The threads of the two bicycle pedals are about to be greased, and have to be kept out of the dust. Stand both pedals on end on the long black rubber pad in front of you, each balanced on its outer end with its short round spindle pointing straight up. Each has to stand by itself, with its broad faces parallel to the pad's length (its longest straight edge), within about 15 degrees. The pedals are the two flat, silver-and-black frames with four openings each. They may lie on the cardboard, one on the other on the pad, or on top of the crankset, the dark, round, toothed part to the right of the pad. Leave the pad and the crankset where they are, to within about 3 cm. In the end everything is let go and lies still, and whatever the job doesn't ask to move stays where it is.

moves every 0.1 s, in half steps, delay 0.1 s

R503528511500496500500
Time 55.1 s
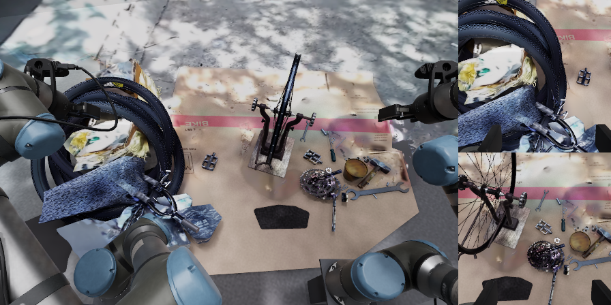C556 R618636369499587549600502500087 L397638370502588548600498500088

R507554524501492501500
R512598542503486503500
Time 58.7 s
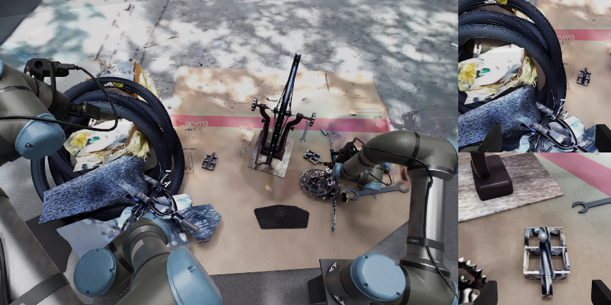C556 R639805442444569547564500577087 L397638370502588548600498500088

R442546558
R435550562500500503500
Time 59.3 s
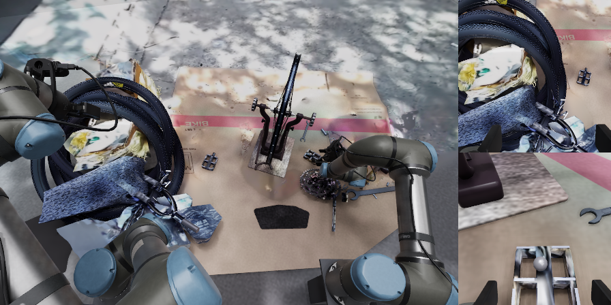C556 R627818455443568547564501577087 L397638370502588548600498500088

R489528509500500500489
R494514503500500500489
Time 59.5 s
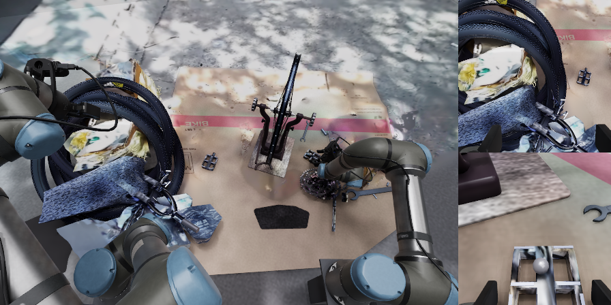C556 R626821456443568547564501577087 L397638370502588548600498500088

R497500500501500499460
R499500501501500499460
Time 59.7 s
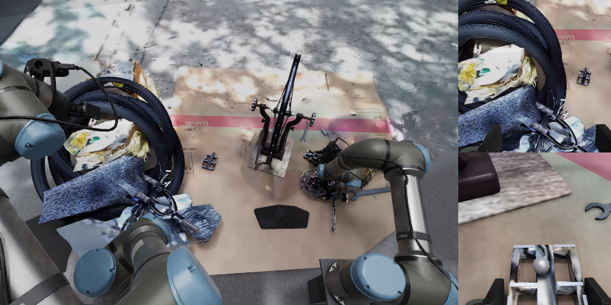C556 R625822456443568547564501577076 L397638370502588548600498500088

R497500500500500500460
R500496497500498500460
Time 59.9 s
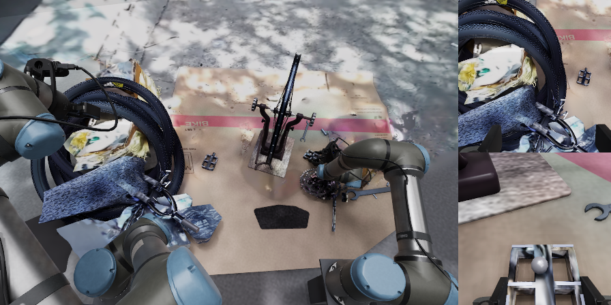C556 R625822456443568547564500577068 L397638370502588548600498500088

R501496501500500500460
R501496499500500500460
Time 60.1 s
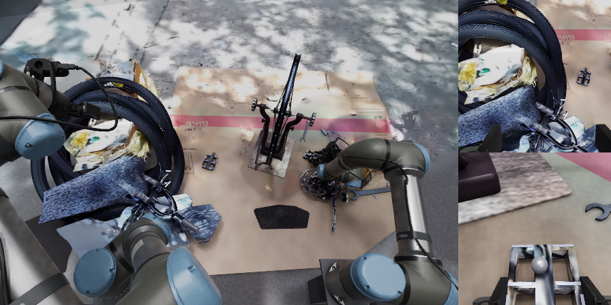C556 R625822456443568547564500577069 L397638370502588548600498500088

R500496503
R500496503
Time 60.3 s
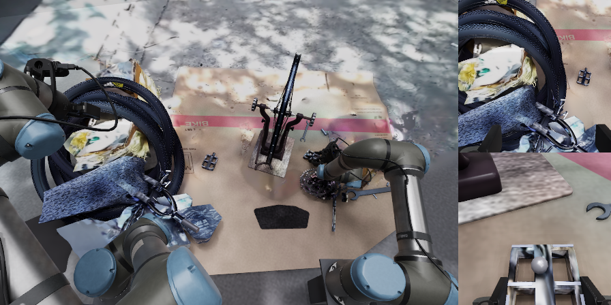C556 R625822456443568547564501577069 L397638370502588548600498500088

R500496503
R500496503
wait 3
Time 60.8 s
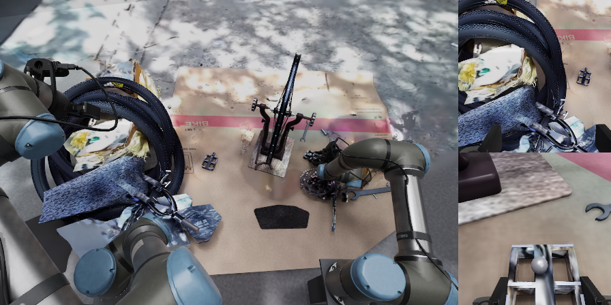C556 R625822456443568547564501577069 L397638370502588548600498500088

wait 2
R500470500
R500440500
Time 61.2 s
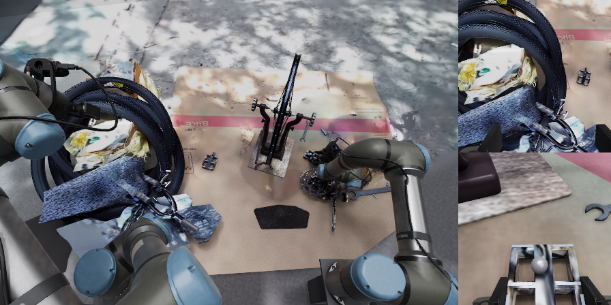C556 R625821456443568547564501577069 L397638370502588548600498500088

R500408497
R499400496497500500490
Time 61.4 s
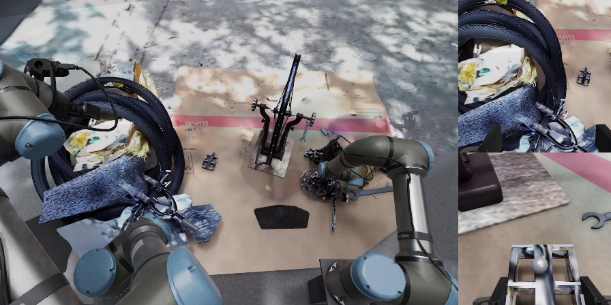C556 R625815456443568547564501577069 L397638370502588548600498500088

R488402469483502500490
R479410444469504498490
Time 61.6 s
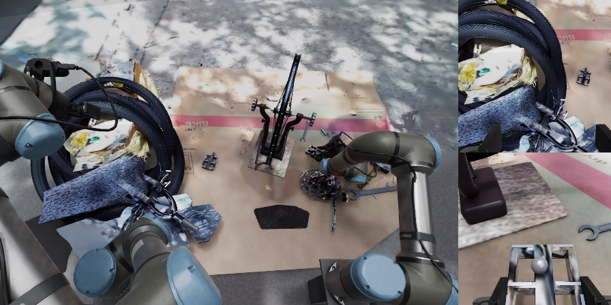C556 R625806455443568546564502577069 L397638370502588548600498500088

R463430400448510497490
R455444376436514494490
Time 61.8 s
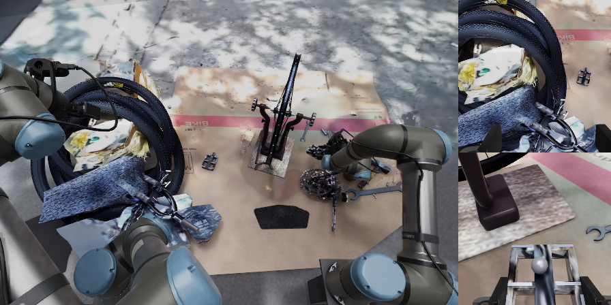C556 R623798449444574539566510575069 L397638370502588548600498500088

R448456358429518490490
R448458358430520483490
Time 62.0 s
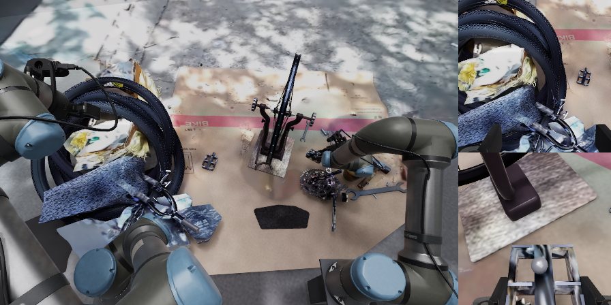C556 R619794437448581525569524568069 L397638370502588548600498500088

R448464355430522477490
R448470352430524474490
